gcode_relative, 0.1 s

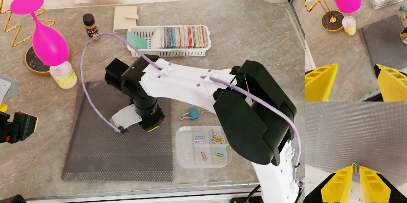R 254 -6 30, -3 -3 -100, 91 42 -4, 14. L 235 304 166, 52 -25 -82, -42 -91 1, 79. Camera -21 -11 703, 45 -1 -89, -5 -100 -1

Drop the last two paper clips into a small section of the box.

T1 G91 G1 X2.4 Y-13.7 Z3.4 A0.0 B-0.2 C-6.1 S10.2
T2 G91 G1 X0.0 Y0.0 Z0.0 A0.0 B0.0 C0.0 S79.7
